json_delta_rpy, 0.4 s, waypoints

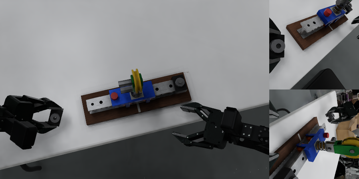R 325 -74 44, 44 79 -42, 87 -49 0, 69. L 400 250 57, 1 -65 -76, -81 44 -39, 44. Camera 212 70 825, 27 -5 -96, -19 -98 0

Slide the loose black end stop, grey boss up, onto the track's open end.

{"right": {"position": {"x": 0.3, "y": -0.5, "z": -0.7}, "rotation": {"roll": 0.1, "pitch": 0.0, "yaw": 0.1}, "grip": 0.65}, "left": {"position": {"x": 3.7, "y": -19.6, "z": -1.9}, "rotation": {"roll": -3.7, "pitch": 18.5, "yaw": 18.1}, "grip": 0.00}}
